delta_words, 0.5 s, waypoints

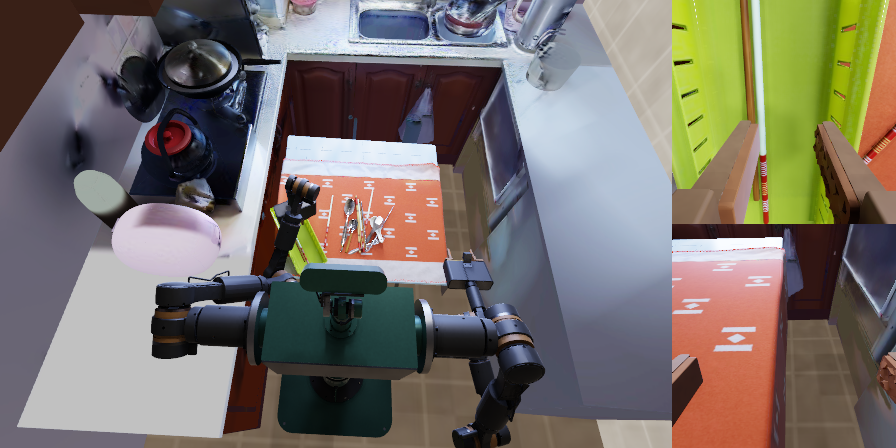R 455 1155 517, 3 34 94, 100 2 -4, 72. L -132 1154 633, -1 100 4, 91 -1 42, 22. Camera 1243, 1 88 48, 100 -1 0

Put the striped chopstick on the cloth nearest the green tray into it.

R right 1 down 2 near 1 tipaway 0 L right 24 down 9 away 17 cw 7 tipleft 1 close 2
